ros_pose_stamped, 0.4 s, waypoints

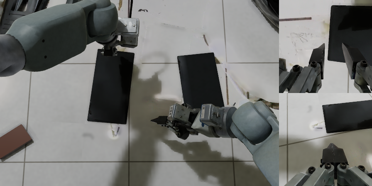R 337 -7 83, 11 76 -64, 99 -14 1, 0. L 555 120 59, 15 -6 -99, -99 -2 -15, 27. Camera 102 18 1187, 27 2 -96, 6 -100 0
right_pose: {position: {x: 0.3374, y: -0.0073, z: 0.0827}, orientation: {x: -0.682, y: -0.596, z: -0.321, w: 0.276}}
right_gripper: {position: 0.0000}
left_pose: {position: {x: 0.5555, y: 0.1195, z: 0.0591}, orientation: {x: -0.709, y: 0.700, z: -0.075, w: 0.034}}
left_gripper: {position: 0.0267}

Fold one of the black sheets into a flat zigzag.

right_pose: {position: {x: 0.3386, y: 0.0061, z: 0.0766}, orientation: {x: -0.669, y: -0.611, z: -0.312, w: 0.286}}
left_pose: {position: {x: 0.5666, y: 0.1207, z: 0.0417}, orientation: {x: -0.694, y: 0.716, z: -0.056, w: 0.042}}
left_gripper: {position: 0.0255}
